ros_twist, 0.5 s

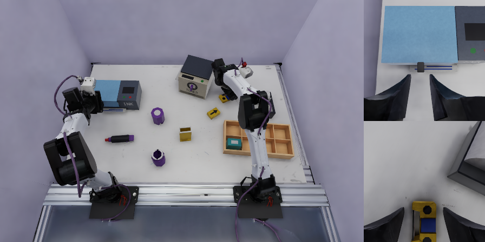R 515 -252 33, 31 -62 -72, -89 -45 1, 74. L 392 412 112, 82 -1 -58, -2 -100 -1, 35. Camera -150 10 957, 47 1 -88, 0 -100 -1

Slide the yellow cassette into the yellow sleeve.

right_twist: {linear: {x: 0.001, y: -0.003, z: -0.008}, angular: {x: 0.00, y: 0.00, z: 0.00}}
right_gripper: {position: 0.074}
left_twist: {linear: {x: 0.000, y: 0.000, z: 0.000}, angular: {x: 0.00, y: 0.00, z: 0.00}}
left_gripper: {position: 0.036}
